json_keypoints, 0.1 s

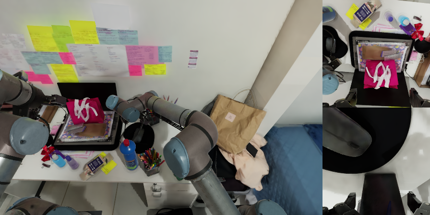R 600 90 62, 26 -58 -77, 90 43 -1, 87. L 377 453 434, 50 1 -87, -4 100 -1, 88. Camera -97 45 947, 66 -4 -75, -4 -100 2
{"right": {"points": [567.9, 158.7, 155.0, 551.3, 66.9, 62.5, 648.0, 112.4, 61.8]}, "left": {"points": [316.6, 451.6, 537.6, 374.7, 506.6, 433.2, 378.6, 399.1, 434.2]}}

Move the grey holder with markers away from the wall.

{"right": {"points": [574.7, 142.2, 148.6, 558.3, 50.3, 55.9, 655.5, 96.3, 55.5]}}
